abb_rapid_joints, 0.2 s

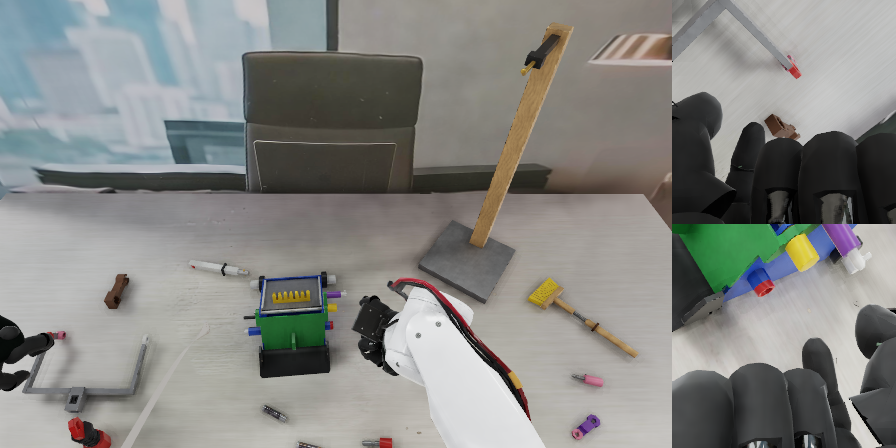R joints -88 -81 66 -99 81 37 -73, 466 -75 78, 89 41 -19, 20 2 98, 23, tips -17 -131 192, -8 -160 191, -19 -117 104, -8 -115 99, 5 -116 88. L joints 132 -39 -111 -102 75 -19 3, 371 443 98, 12 -8 -99, 99 0 12, 20, tips -16 142 198, -11 164 190, -13 122 113, 1 121 103, 13 122 90. Camera 90 -16 695, 69 -1 -73, -2 -100 0
T_ROB_R: MoveAbsJ [-87.6,-81.1,65.9,-99.2,80.5,36.8,-72.6], vmax, fine, tool0;
T_ROB_R: g_MoveTo 23.2;
T_ROB_R: Set_thumb [-16.8,-131.3,191.6];
T_ROB_R: Set_index [-7.9,-160.2,191.2];
T_ROB_R: Set_middle [-19.1,-117.4,104.4];
T_ROB_R: Set_ring [-8.4,-115.4,98.6];
T_ROB_R: Set_little [4.8,-116.2,87.9];
T_ROB_L: MoveAbsJ [132.0,-38.5,-111.2,-101.9,75.2,-18.8,2.7], vmax, fine, tool0;
T_ROB_L: g_MoveTo 20.4;
T_ROB_L: Set_thumb [-15.8,141.5,197.6];
T_ROB_L: Set_index [-11.2,163.6,190.4];
T_ROB_L: Set_middle [-13.0,121.9,113.3];
T_ROB_L: Set_ring [1.2,121.1,102.7];
T_ROB_L: Set_little [13.2,122.0,90.4];

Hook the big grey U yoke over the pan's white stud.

T_ROB_R: MoveAbsJ [-89.6,-78.5,61.5,-102.9,72.2,33.5,-68.1], vmax, fine, tool0;
T_ROB_R: g_MoveTo 26.0;
T_ROB_R: Set_thumb [-16.4,-131.7,191.4];
T_ROB_R: Set_index [-7.7,-159.7,190.9];
T_ROB_R: Set_ring [-8.5,-115.4,98.5];
T_ROB_L: MoveAbsJ [128.9,-39.0,-106.3,-97.9,77.6,-17.1,5.7], vmax, fine, tool0;
T_ROB_L: g_MoveTo 23.1;
T_ROB_L: Set_thumb [-15.7,141.6,197.6];
